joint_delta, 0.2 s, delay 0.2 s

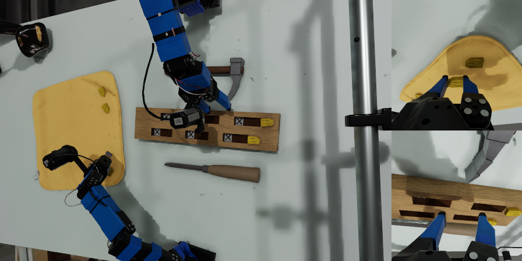R joints -8 5 20 38 90, -62 -60 82, -10 45 -89, -99 -16 3, 41. L joints -56 52 -51 59 95, 265 88 42, 37 -34 -86, 64 77 -3, 25. Camera -273 -21 699, 38 2 -93, -92 -3 -38

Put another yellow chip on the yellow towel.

R421650292574500501 L499480524481496475
